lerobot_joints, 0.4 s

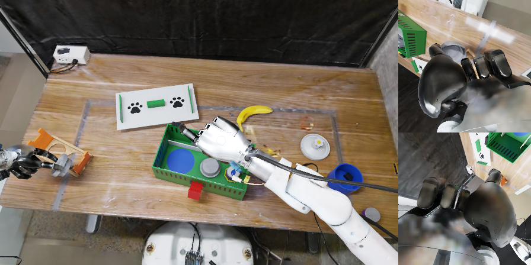R joints -48 -55 -10 -143 -47 16 17, 444 12 363, 55 38 -74, -43 -64 -64, 79, tips -38 -117 241, -36 -211 242, -7 -144 142, 13 -146 137, 32 -150 128. L joints 76 65 -27 -102 -1 41 -66, 414 466 162, -16 -73 -66, 46 54 -71, 74, tips -42 128 234, -45 219 234, -12 153 144, 5 159 133, 24 162 123. Camera 111 -8 1038, 46 2 -89, 5 -100 0
{"right_j1.pos": -47.7, "right_j2.pos": -55.2, "right_j3.pos": -10.0, "right_j4.pos": -142.9, "right_j5.pos": -46.7, "right_j6.pos": 16.5, "right_j7.pos": 17.2, "right_grip.pos": 84, "right_thumb_x.pos": -37.9, "right_thumb_y.pos": -116.9, "right_thumb_z.pos": 241.2, "right_index_x.pos": -35.6, "right_index_y.pos": -211.0, "right_index_z.pos": 241.9, "right_middle_x.pos": -7.5, "right_middle_y.pos": -144.2, "right_middle_z.pos": 142.1, "right_ring_x.pos": 12.7, "right_ring_y.pos": -145.8, "right_ring_z.pos": 137.2, "right_little_x.pos": 32.1, "right_little_y.pos": -149.6, "right_little_z.pos": 127.9, "left_j1.pos": 75.6, "left_j2.pos": 64.9, "left_j3.pos": -26.8, "left_j4.pos": -101.8, "left_j5.pos": -0.8, "left_j6.pos": 41.2, "left_j7.pos": -66.4, "left_grip.pos": 77, "left_thumb_x.pos": -42.0, "left_thumb_y.pos": 128.3, "left_thumb_z.pos": 234.1, "left_index_x.pos": -44.7, "left_index_y.pos": 218.8, "left_index_z.pos": 234.4, "left_middle_x.pos": -12.3, "left_middle_y.pos": 152.7, "left_middle_z.pos": 144.3, "left_ring_x.pos": 5.3, "left_ring_y.pos": 158.6, "left_ring_z.pos": 133.1, "left_little_x.pos": 24.0, "left_little_y.pos": 162.3, "left_little_z.pos": 122.8}

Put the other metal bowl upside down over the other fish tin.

{"right_j1.pos": -41.6, "right_j2.pos": -49.1, "right_j3.pos": -19.3, "right_j4.pos": -136.3, "right_j5.pos": -52.2, "right_j6.pos": 16.7, "right_j7.pos": 14.0, "right_grip.pos": 86, "right_thumb_x.pos": -37.9, "right_thumb_y.pos": -117.0, "right_thumb_z.pos": 241.2, "right_index_x.pos": -35.5, "right_index_y.pos": -210.9, "right_index_z.pos": 242.0, "right_middle_x.pos": -7.5, "right_middle_y.pos": -144.2, "right_middle_z.pos": 142.1, "right_ring_x.pos": 12.7, "right_ring_y.pos": -145.8, "right_ring_z.pos": 137.2, "right_little_x.pos": 32.1, "right_little_y.pos": -149.6, "right_little_z.pos": 127.9, "left_j1.pos": 70.1, "left_j2.pos": 68.3, "left_j3.pos": -20.8, "left_j4.pos": -97.1, "left_j5.pos": -13.4, "left_j6.pos": 39.9, "left_j7.pos": -66.9, "left_grip.pos": 31, "left_thumb_x.pos": -42.1, "left_thumb_y.pos": 128.0, "left_thumb_z.pos": 234.1, "left_index_x.pos": -44.5, "left_index_y.pos": 218.3, "left_index_z.pos": 234.5, "left_middle_x.pos": -12.3, "left_middle_y.pos": 152.7, "left_middle_z.pos": 144.3, "left_ring_x.pos": 5.3, "left_ring_y.pos": 158.6, "left_ring_z.pos": 133.0, "left_little_x.pos": 24.0, "left_little_y.pos": 162.3, "left_little_z.pos": 122.8}
